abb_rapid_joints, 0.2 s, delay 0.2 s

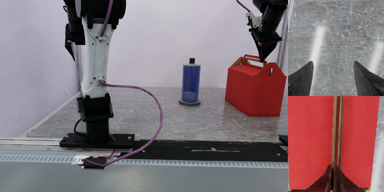R joints 13 77 75 -53 12 3, 317 -265 221, 60 -6 -80, 7 -99 12, 2. L joints 28 67 70 -54 9 11, 259 424 228, 62 17 -77, 25 -97 -1, 44. Camera -551 157 300, 96 4 -26, 4 -100 0
T_ROB_R: MoveAbsJ [12.6,77.1,75.1,-52.8,11.5,3.4], vmax, fine, tool0;
T_ROB_R: g_MoveTo 2.4;
T_ROB_L: MoveAbsJ [28.4,66.6,69.6,-53.8,8.5,10.8], vmax, fine, tool0;
T_ROB_L: g_MoveTo 43.7;

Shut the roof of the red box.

T_ROB_R: MoveAbsJ [12.4,78.0,73.8,-51.5,11.9,2.3], vmax, fine, tool0;
T_ROB_R: g_MoveTo 0.0;
T_ROB_L: g_MoveTo 44.4;
